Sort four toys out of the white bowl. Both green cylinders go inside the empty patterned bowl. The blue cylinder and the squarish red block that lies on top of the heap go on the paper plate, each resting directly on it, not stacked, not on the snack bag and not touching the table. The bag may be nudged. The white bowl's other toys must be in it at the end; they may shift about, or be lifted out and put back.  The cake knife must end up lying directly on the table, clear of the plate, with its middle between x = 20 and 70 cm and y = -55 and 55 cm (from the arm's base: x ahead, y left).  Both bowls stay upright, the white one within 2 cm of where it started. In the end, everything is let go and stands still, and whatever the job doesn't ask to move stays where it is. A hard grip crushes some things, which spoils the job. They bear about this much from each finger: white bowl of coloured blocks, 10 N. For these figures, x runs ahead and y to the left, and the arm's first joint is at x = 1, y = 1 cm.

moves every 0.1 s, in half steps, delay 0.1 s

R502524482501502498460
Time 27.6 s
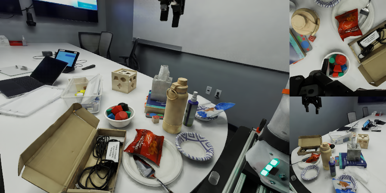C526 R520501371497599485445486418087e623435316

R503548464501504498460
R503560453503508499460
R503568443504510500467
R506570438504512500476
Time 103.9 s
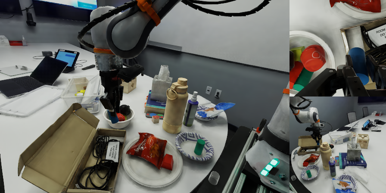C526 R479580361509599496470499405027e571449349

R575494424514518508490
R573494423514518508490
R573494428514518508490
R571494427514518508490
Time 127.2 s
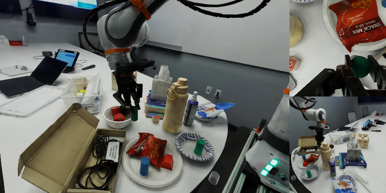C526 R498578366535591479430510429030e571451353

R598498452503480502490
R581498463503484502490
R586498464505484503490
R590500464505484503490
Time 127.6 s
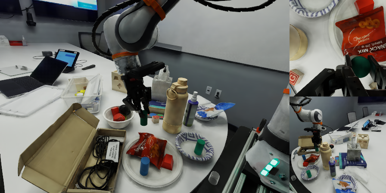C526 R508579360538591482436512424030e576446348

R601502459505482503490
R584500467502484504490
R587500469502484504490
R594500474502484504490
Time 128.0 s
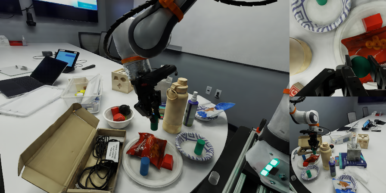C526 R518580355540591485441513421030e582442342

R604502473504482505490
R586502478504484505490
R591502486504484505490
R598504490505482503490
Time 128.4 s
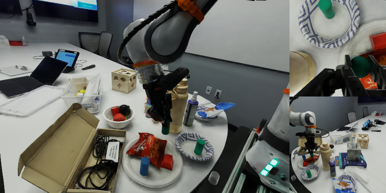C526 R529581351541590488446514417030e587439337

R607508494505482503490
R588506495504486505490
R585522496504484505490
R582536497504482505490
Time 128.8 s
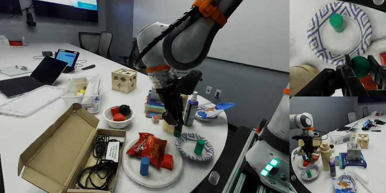C526 R541582350543590492451515414030e593437332

R582548497503480502490
R568540500503484502490
R550542503503486502490
R533542504503488502490
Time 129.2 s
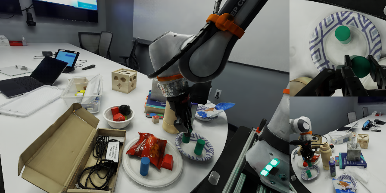C526 R550589348543590495456516412030e594436331

R525546506503490502490
R521546504502492501490
R520544503
R520540503
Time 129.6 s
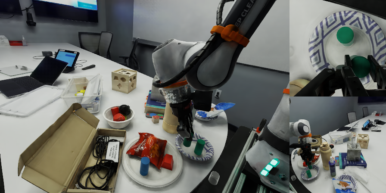C526 R551593348542591497460516410030e592437332

R518536504
R519532507
R519530507
R516530508
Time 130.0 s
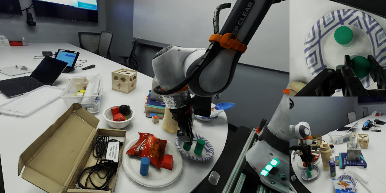C526 R552597348543590497460516410030e588438336

R516524508
R515518507
R515514507
R514510508
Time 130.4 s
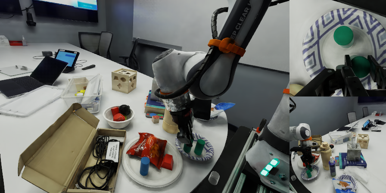C526 R553599348543590497460516410030e587439337

R514508508
R513508506
R511506502
R507502500
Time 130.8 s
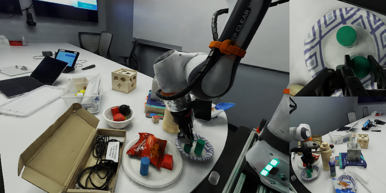C526 R554600349542591498460516410030e587439338

hold
hold
hold
hold
R499498502503498499524
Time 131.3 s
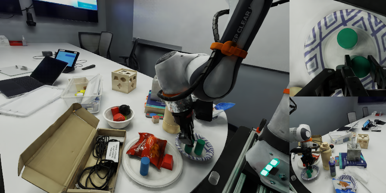C526 R554600349542591498460516410030e587439338

R499498502503498499524
R498500499500498500524
R499500497500500500517
R499500497500500500508
